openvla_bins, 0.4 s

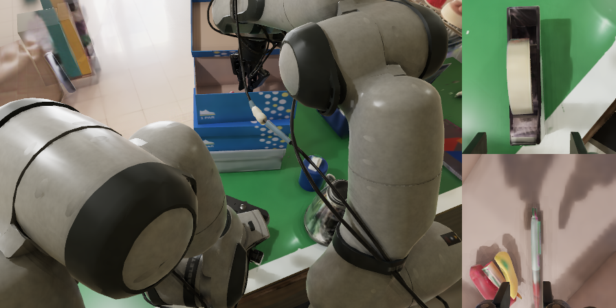R 44 -196 1060, -10 69 71, 68 57 -46, 30. L 21 255 914, 16 40 90, 90 32 -30, 70. Camera 1003, 0 -63 -78

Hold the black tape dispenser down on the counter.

128 107 101 128 128 128 85 128 139 141 130 125 126 201
